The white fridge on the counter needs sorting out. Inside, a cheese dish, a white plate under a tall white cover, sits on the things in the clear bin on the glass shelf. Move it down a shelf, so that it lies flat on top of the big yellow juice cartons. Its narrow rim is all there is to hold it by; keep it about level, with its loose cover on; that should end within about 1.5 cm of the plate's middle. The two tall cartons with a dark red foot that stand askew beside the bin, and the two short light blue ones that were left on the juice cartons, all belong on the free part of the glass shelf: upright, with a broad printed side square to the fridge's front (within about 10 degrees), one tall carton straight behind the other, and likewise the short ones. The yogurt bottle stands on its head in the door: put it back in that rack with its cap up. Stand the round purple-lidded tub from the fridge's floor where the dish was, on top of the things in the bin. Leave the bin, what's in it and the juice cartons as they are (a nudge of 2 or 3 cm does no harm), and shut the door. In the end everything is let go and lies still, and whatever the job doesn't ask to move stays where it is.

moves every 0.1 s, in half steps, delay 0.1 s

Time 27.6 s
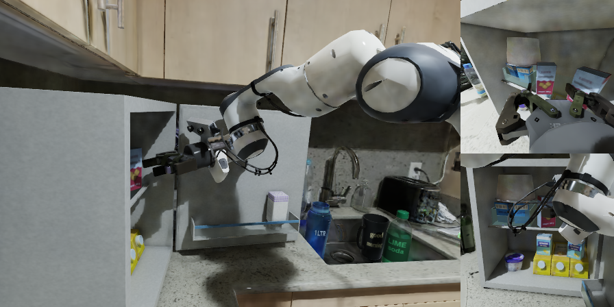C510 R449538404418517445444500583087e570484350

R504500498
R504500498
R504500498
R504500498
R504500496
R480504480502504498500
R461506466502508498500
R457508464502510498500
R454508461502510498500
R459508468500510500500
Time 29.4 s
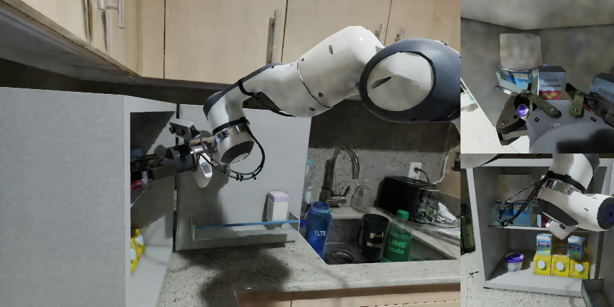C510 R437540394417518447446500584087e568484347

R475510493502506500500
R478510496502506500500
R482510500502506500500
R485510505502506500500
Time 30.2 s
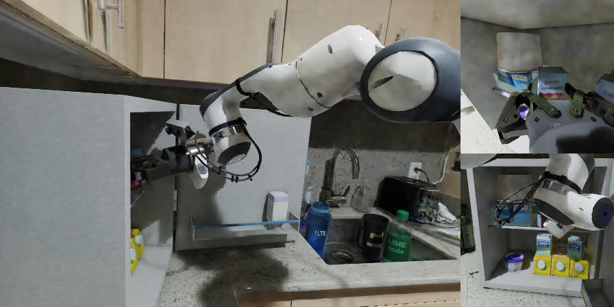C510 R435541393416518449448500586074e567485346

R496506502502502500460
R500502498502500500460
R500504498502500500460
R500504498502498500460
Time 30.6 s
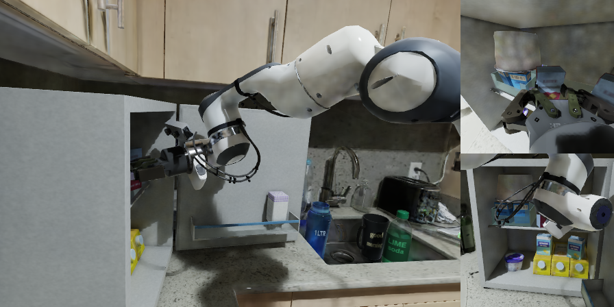C510 R434541394415518450449500586057e567485346

R500504498502500500460
R500504498
R500504498
R502504498
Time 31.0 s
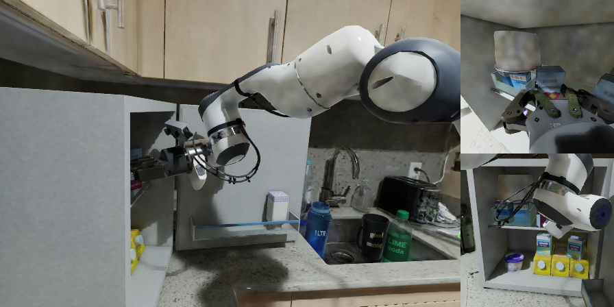C510 R434541393415517450449499586057e567485346

R502504500
R502504500
R502504500
R502504500
R502504500
R502504500
R502504500
R502504500
R502504500
R502504500
R502504500
R502504500
R502504500
R502504500
R500492502500508498490
R498478504500518498490
R493478507500534498490
R493478509500544500490
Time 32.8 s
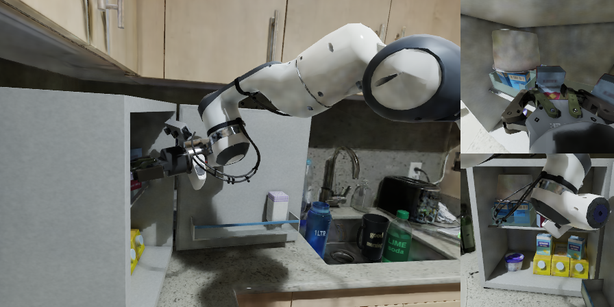C510 R433541394412519456455499589057e568483344

R495476508498550502490
R499476506498552504490
R489478505498548504490
R481478504498542504490
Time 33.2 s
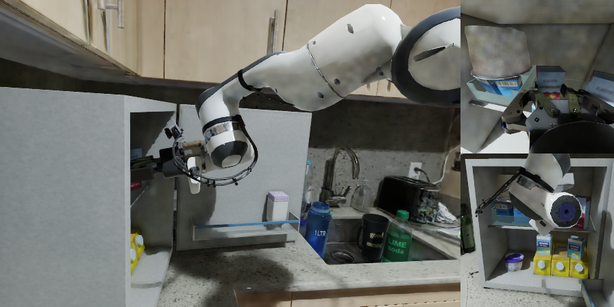C510 R430541396404520480479498598057e571479338

R480480502496532504490
R478482502496520504490
R478484502496510504490
R476488502496504504490
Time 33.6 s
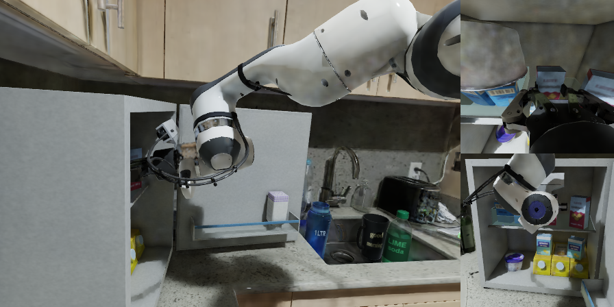C510 R428541396402520493492498600057e572478334

R472490501496502504490
R470490503
R470496503
R472502503
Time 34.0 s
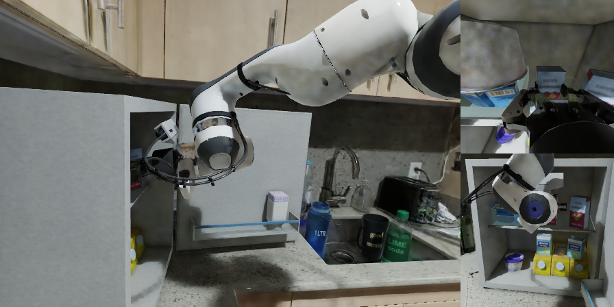C510 R427541396402520494493498600057e572478334

R472504503
R474504503
R474502503
R474504503
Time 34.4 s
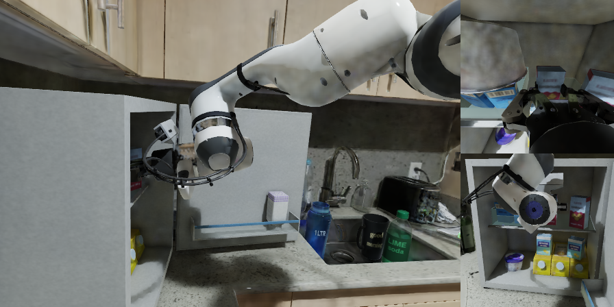C510 R427541396402520494493498600057e571478334

R474502503
R474504503498500504518
R474504503498500504518
R474504503498500504519
R476496504496500504512
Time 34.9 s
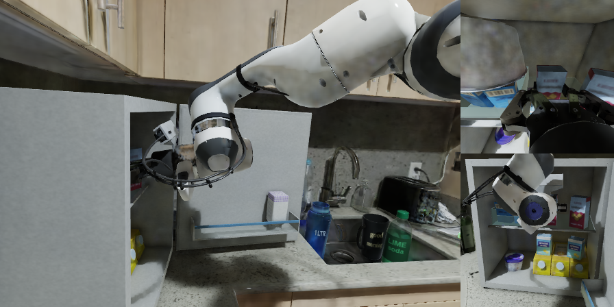C510 R427544396402521494493498600072e571478334

R477478506497500506500
R483468506497500508500
R487468507497500508500
R489470505497500506500
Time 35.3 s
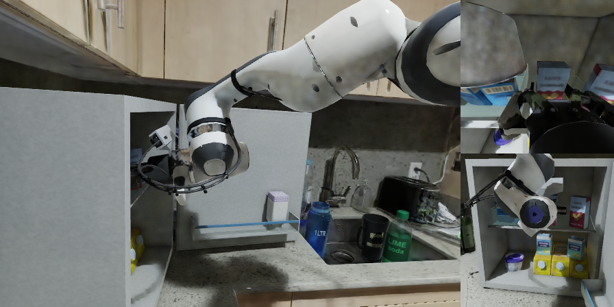C510 R425544396402520494493498600075e569479335

R494478503
R498488500
R502498500
R506504501
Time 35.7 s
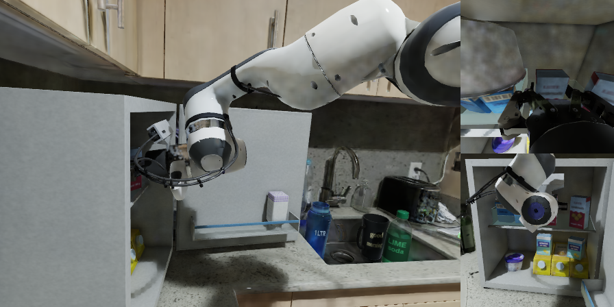C510 R423541396402518494493499600075e569480335

R506504503
R506504501
R506502499
R504500496
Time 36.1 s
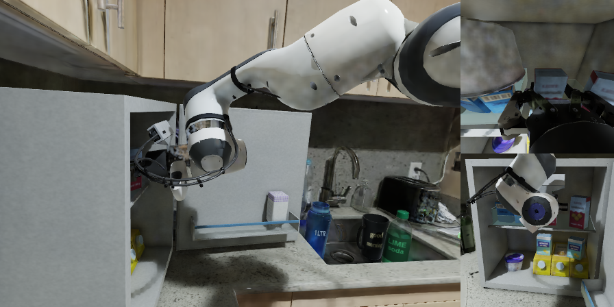C510 R423541397402518494494499600075e569480335

R504500496
R504500496
R504502496
R504502496
R504502498
R504502498
R504500498
R504500498
R504498498
R504498498
R504498498
R504498498
R528496499
R552494499
R580490502
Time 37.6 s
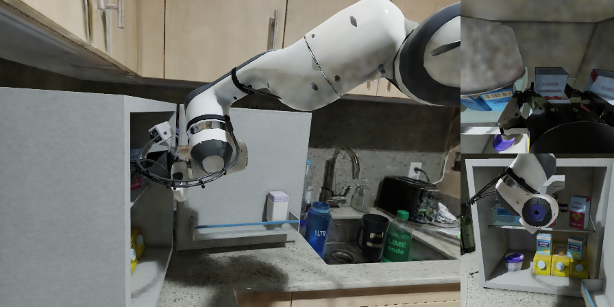C510 R425542397402518494493500600075e571478335

R598486504
R598484502
R597484512502504502511
R594482521502510502511
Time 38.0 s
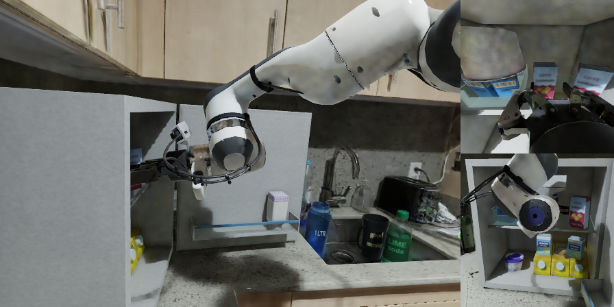C510 R438541399402519494494501600077e578474334

R586484525504512502509
R557486538504524500500
R529488551504538500500
R510494541502532500500
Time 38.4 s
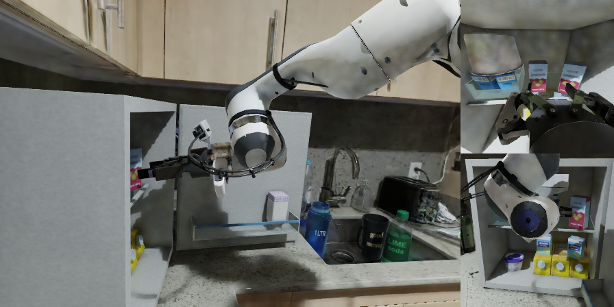C510 R448538405402517504504500600086e585471333

R496498538502534498500
R490502539502534498500
R486498543504536498500
R483496532504526496500
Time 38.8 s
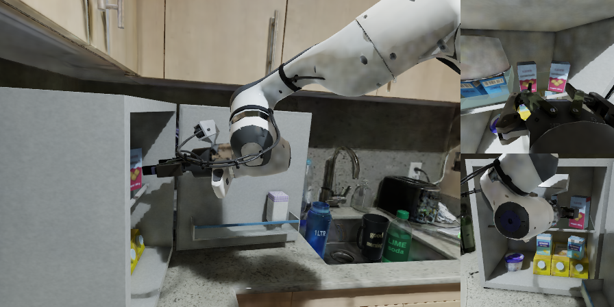C510 R450538411403516519520501598086e586471332

R481498530502524496500
R479502530502522496500
R477504532502522496500
R475508532503522494500
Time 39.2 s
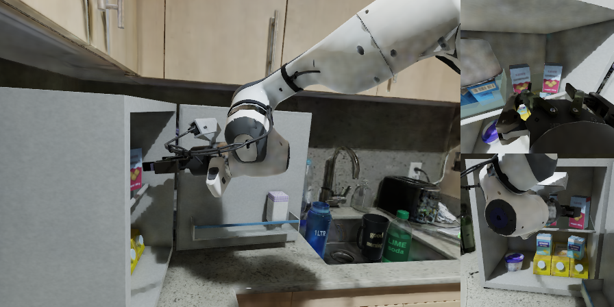C510 R450537414405516528529501596086e585471332

R475510532503520494500
R475510530503520494500
R477510528501518494500
R478510522501514494500
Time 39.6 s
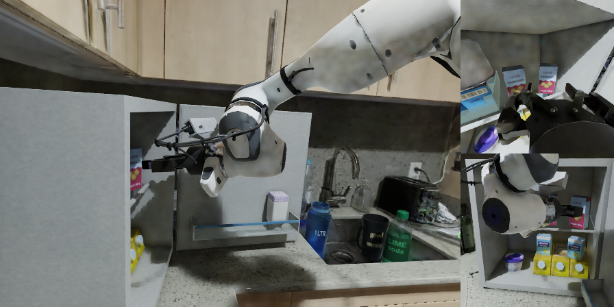C510 R449537417408516536536501593086e584471332

R478510516501510494500
R481510512503508494500
R481510510503506494500
R483510508501506494500
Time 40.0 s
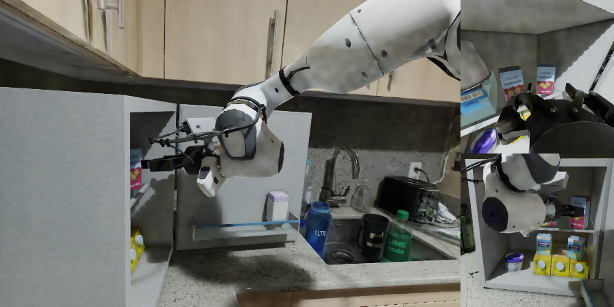C510 R449537418409516538538500592086e582472332

R483508508501506494500
R483508506500504496500
R485506505
R492504503
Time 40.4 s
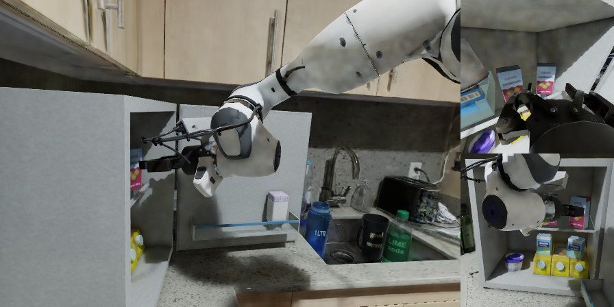C510 R447538418410517539540500592086e581473333

R500502504
hold
R504496500
R504496498
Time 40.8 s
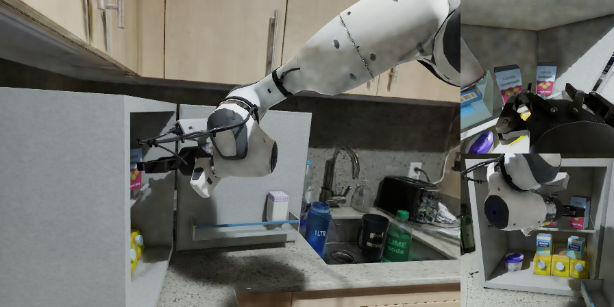C510 R446538419410518540540499591086e579474333

R502496496
R502498496
R502498496
R502498496
R502498496
R502498496
R477502510500494500500
R456508520500490500500
R451510523500490500500
R441518528498492500500
R439522528498492500500
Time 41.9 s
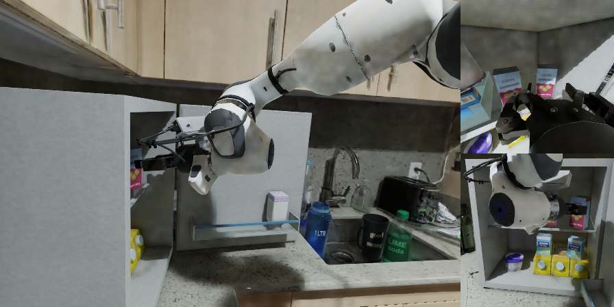C510 R443537421409518538538498592086e576475334

R439522526498494500500
R443520524
R451518523
R464516519
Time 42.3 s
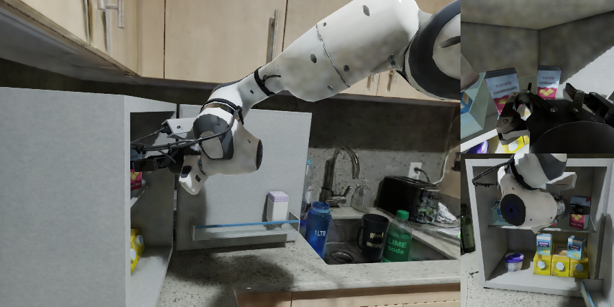C510 R436539423409518536537499593086e571478335

R468516517
R472514517
R470514517
R470514517
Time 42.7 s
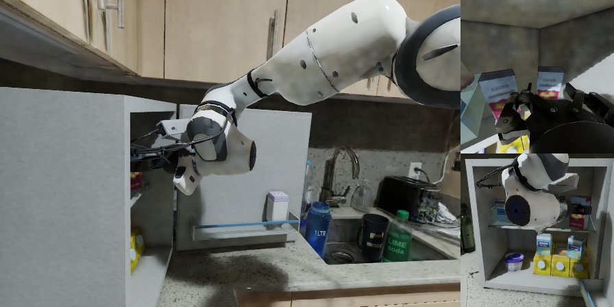C510 R433539424408517536537499593086e568480336

R470516515
R477516514
R481516512
R487514511
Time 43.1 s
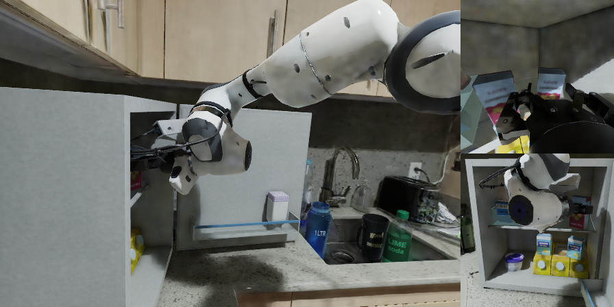C510 R431540425408517536536498593086e566482337

R489514509
R489512509498496500460
R489512509498496500460
R491512507498498500460
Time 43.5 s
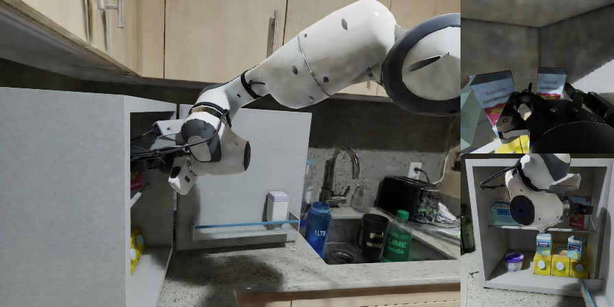C510 R431540426408518536536499593073e566482337

R493508505498498500460
R494504501500498500460
R496504500500498500460
R498506498500500500460
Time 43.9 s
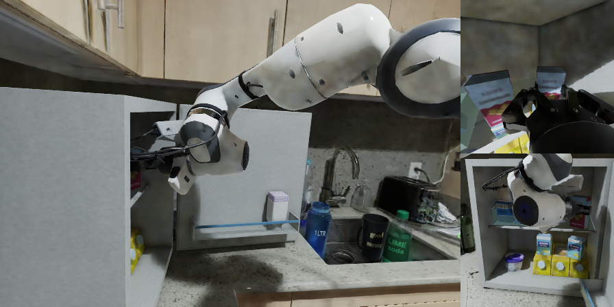C510 R430541426408518535535499594057e565483338

R498506498500500500460
R500504498
R500504498
R500504498
R500504498
R500504498
R500504498
R500504498
R500504498
R500504498
R500504498
R500504498
R500504498
R500504498
R500504498
R500504498
R500504498
R500504498
R511484493500494500490
R520464486500490500490
R547462471500478500490
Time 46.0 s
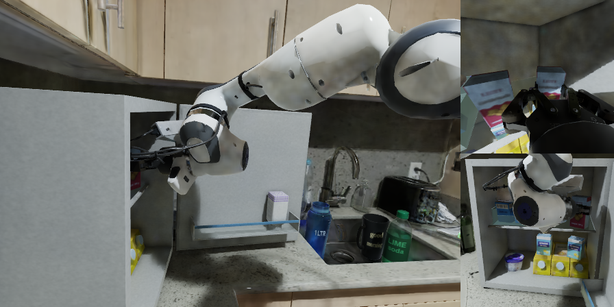C510 R430541426408518534534499594057e566483338

R573462455500466500490
R586462448498466502490
R592460429496464502490
R590460408496462502490
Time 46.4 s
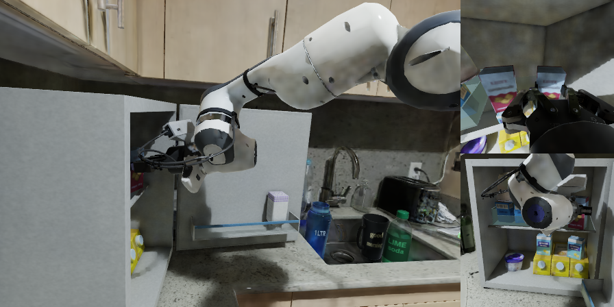C510 R436541423404519520520498598057e571479338

R583460398496462502490
R568460386498464504490
R554460381498468504490
R543460376498468504490
